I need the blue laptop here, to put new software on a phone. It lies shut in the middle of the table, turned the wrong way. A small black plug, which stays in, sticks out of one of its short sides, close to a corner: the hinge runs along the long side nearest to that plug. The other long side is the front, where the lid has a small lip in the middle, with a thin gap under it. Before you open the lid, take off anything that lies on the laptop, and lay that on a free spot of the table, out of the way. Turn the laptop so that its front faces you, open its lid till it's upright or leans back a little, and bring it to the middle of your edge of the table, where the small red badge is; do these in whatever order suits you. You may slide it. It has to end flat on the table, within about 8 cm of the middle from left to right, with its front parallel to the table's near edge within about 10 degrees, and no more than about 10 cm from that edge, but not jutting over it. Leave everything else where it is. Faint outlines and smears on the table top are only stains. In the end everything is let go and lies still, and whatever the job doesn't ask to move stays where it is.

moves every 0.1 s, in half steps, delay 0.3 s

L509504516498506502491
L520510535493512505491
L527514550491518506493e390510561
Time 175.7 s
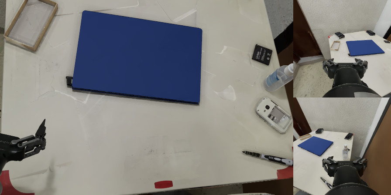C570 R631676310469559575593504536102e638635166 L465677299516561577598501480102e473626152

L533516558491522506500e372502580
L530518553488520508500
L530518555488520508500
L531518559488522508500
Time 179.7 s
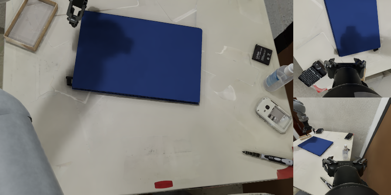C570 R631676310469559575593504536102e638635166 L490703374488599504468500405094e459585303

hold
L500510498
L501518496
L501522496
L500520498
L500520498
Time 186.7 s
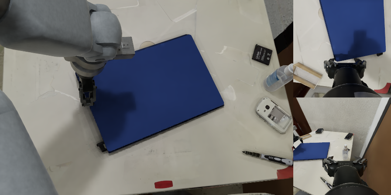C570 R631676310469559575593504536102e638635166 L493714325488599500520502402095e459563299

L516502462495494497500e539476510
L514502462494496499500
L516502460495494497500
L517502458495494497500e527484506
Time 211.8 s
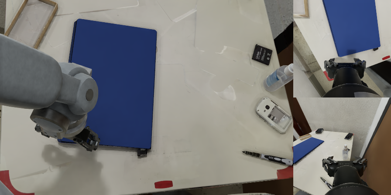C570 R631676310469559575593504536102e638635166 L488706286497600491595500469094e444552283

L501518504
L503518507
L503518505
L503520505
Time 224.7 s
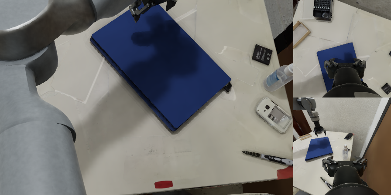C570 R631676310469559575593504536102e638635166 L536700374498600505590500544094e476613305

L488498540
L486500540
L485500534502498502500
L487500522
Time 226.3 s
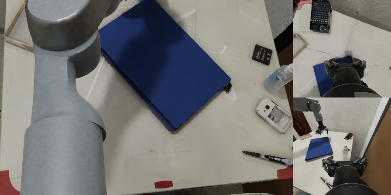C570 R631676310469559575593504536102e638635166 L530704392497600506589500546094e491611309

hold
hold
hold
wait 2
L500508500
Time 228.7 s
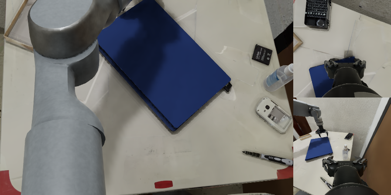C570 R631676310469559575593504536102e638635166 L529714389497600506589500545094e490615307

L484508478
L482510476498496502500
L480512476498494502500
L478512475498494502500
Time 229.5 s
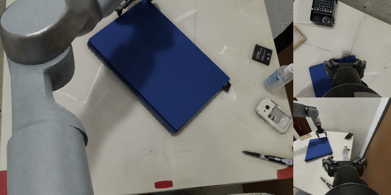C570 R631676310469559575593504536102e638635166 L526714386498600508587498550094e481617305

L477512473498494502500e475520485
L475512472497494504500e477520483
L479512473496494501500
L479510473496494501500
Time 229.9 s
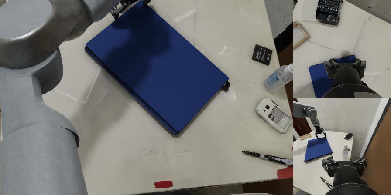C570 R631676310469559575593504536102e638635166 L523714383497600508584498554095e476618303

L477512473498492502500
L479512473498494502500
L481512472496494501500
L479510471496494501500
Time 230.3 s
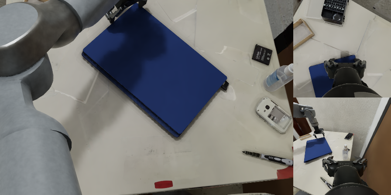C570 R631676310469559575593504536102e638635166 L520715380497600508582498557095e472620301

L479510471498492502500
L479512471497494504500
L482512470495494503500
L482512470496494501500
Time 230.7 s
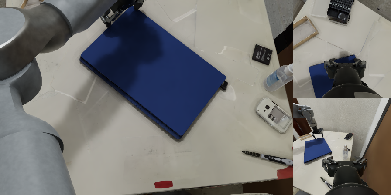C570 R631676310469559575593504536102e638635166 L517715377497600508579498561095e468621299

L482512470496494501500
L482512470496494501500
L482512470496494501500
L482512468496494501500
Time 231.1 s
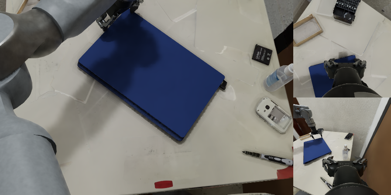C570 R631676310469559575593504536102e638635166 L515715374496600508576498564095e464621297

L482512468496492501500
L482510468496492501500
L482512468496494501500
L484512468496494501500
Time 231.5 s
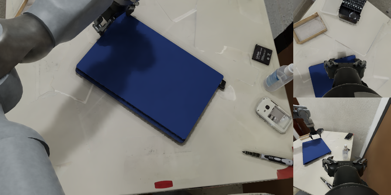C570 R631676310469559575593504536102e638635166 L513715371496600507574498567095e461622295

L484512466496494501500
L484510466496494501500
L484510466496494501500
L484512466496494501500
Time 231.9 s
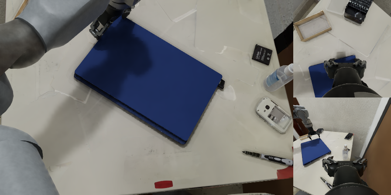C570 R631676310469559575593504536102e638635166 L510715368496600507570498571096e457622293

L486512467496494501500
L487512465496494501500
L485512464496494501500
L487510465496494501500
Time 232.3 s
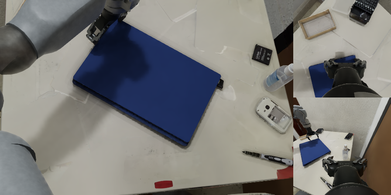C570 R631676310469559575593504536102e638635166 L508714365496600507567497574096e454623290

L487510465496494501500
L489510465496494501500
L489510465496494501500
L489510465496494501500
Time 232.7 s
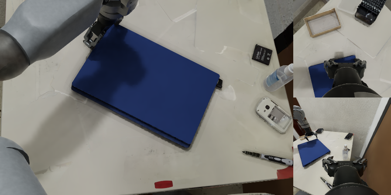C570 R631676310469559575593504536102e638635166 L505715361495600507564497577096e451623288

L489510465496494501500
L489512463494494501500
L489510463494494501500
L489510463494494501500
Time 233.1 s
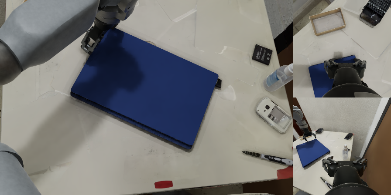C570 R631676310469559575593504536102e638635166 L504714358495600507560497580096e448623285

L491510463496494501500
L491510463496494499500
L491510462494494499500
L491510462494494499500
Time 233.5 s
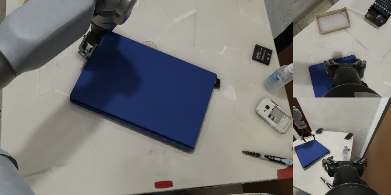C570 R631676310469559575593504536102e638635166 L502714354494600507556498583096e446623283

L493510462494494501500
L493510462494494501500
L493510462494494499500
L493510462494494499500
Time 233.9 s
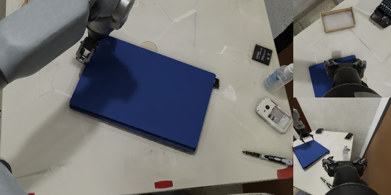C570 R631676310469559575593504536102e638635166 L500715351495600506552497585096e443623281

L493508462496494499500
L493508462496496499500
L495508462494496499500
L497508463494494499500
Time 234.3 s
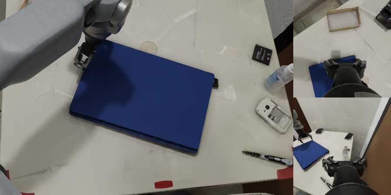C570 R631676310469559575593504536102e638635166 L499715347495600505548498587096e441623278

L496508460494494499500
L498508461494494499500
L498508461494494499500
L498508461494494499500
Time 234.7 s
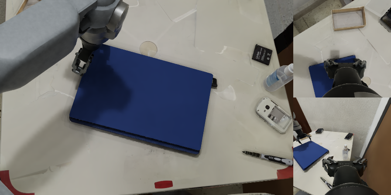C570 R631676310469559575593504536102e638635166 L497714343496600505545497589095e438623275

L498510459494494499500
L498508461494496499500
L500508461494496499500
L500508459494494499500
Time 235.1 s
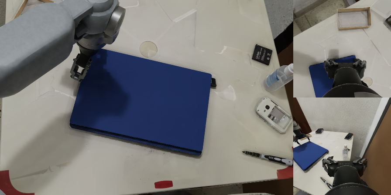C570 R631676310469559575593504536102e638635166 L496714339496600505541497591096e436623273

L500508459494494499500
L500508461495494497500
L500508459495494497500
L500508459494494499500
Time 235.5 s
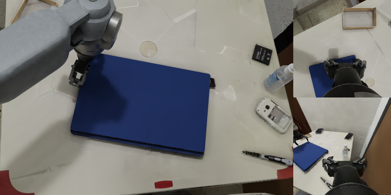C570 R631676310469559575593504536102e638635166 L495714336496600504537498593096e434623270

L502506460494496499500
L502506460494496499500
L502508460494494499500
L502506460495494497500
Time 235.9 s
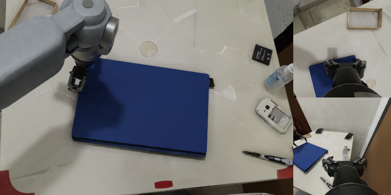C570 R631676310469559575593504536102e638635166 L495714332497600504532497595096e432622267

L502506458495494497500e493514474
L504506458494496499500e495516476
L504506460494496499500
L504506460495494497500
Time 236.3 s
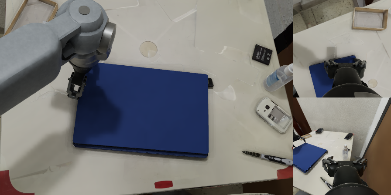C570 R631676310469559575593504536102e638635166 L494714328498600503528497596096e430622264

L504506458495494497500
L506506460494494499500
L506506460494496499500
L506506460495496497500e495512476
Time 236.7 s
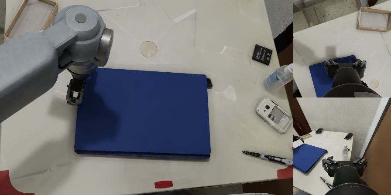C570 R631676310469559575593504536102e638635166 L493714324499600503524497597095e429624261

L507506456495494497500e495514473
L506506458495494497500
L508504459495496497500
L508504461494496499500
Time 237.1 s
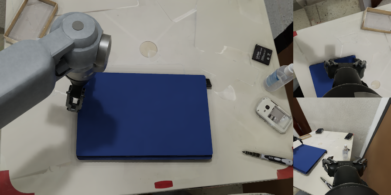C570 R631676310469559575593504536102e638635166 L493714321499600503520497598095e428624258

L508504459494496499500
L508504459495496497500
L508504459495496497500e497512473
L508504463496496497500e499516475
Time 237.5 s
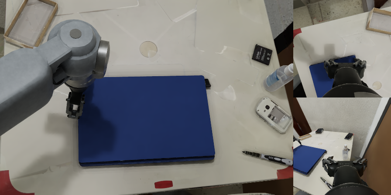C570 R631676310469559575593504536102e638635166 L493714316500600503515497599095e427625254

L509504467496496497500
L508504469494496499500
L508504469494496499500
L508504469
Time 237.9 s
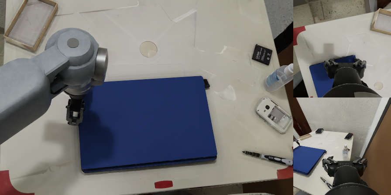C570 R631676310469559575593504536102e638635166 L493714313500600503512497599095e426626251

L510504471
L509506475e503512486
L509506475e503514484
L509506475495500497500
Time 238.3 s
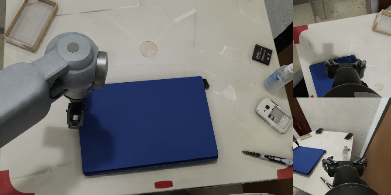C570 R631676310469559575593504536102e638635166 L493714311500600503509497600095e425626249

L509506477495500497500
L509506477495500497500
L509506477494500499500
L509504477494502499500
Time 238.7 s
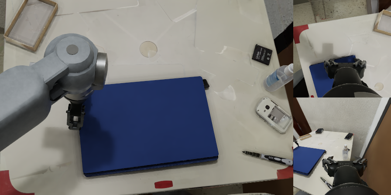C570 R631676310469559575593504536102e638635166 L493714310500600503508497600095e426627248

L509504477494502499500
L508506479494502499500
L508506479494502499500
L502496492498502500500
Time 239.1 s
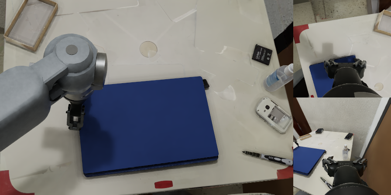C570 R631676310469559575593504536102e638635166 L493714310501600503508497600095e426627247

L493488505502502500500
L493464507506506499500
L493442507511508496500
L496446501517510495487
L497460493521510496487e476476446
L503478476527512497490e474470425
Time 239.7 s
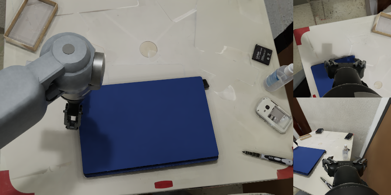C570 R631676310469559575593504536102e638635166 L492710310501600505511495599094e424625245

L503482476533514497500
L505486464534514495500
L505484466534514495500
L506486462534516495500e479390455
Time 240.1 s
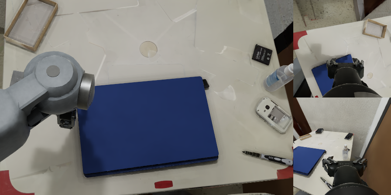C570 R631676310469559575593504536102e638635166 L491703310504597524517476596082e418616234

L506486462534514495500e486384481
L506488458532512494500
L503492454532512494500
L509494447532510492500
